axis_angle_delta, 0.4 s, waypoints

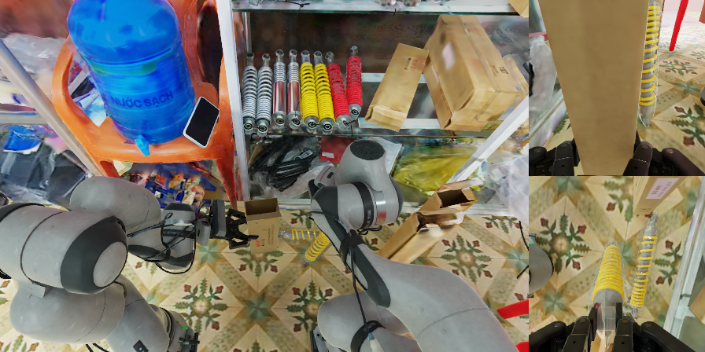R 263 -257 314, -1 0 -100, 99 12 -1, 23. L 307 -5 173, 11 -91 -41, -99 -12 -1, 53. Camera -119 -43 1143, 56 0 -83, -1 -100 -1

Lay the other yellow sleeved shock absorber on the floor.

right position: 0.2 -5.4 -4.6; rotation: 0.09 -0.62 0.78 1.7; gripper: 0.0
left position: -0.2 0.2 -0.7; rotation: 0.95 0.25 0.20 1.0; gripper: 1.2
